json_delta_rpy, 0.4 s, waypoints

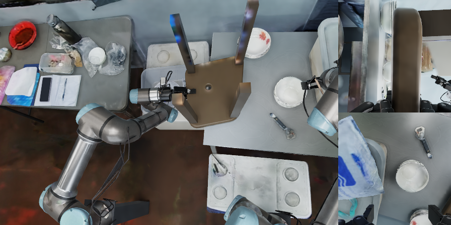R 558 -537 334, 36 -4 -93, -20 97 -12, 87. L 612 -58 73, 4 -100 3, 0 3 100, 37. Camera 169 -202 1313, 26 20 -94, 5 -98 -19

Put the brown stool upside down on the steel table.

{"right": {"position": {"x": 0.0, "y": 0.2, "z": 0.0}}, "left": {"position": {"x": -19.6, "y": -27.6, "z": -40.5}, "rotation": {"roll": -1.5, "pitch": 0.3, "yaw": -2.0}, "grip": 0.00}}
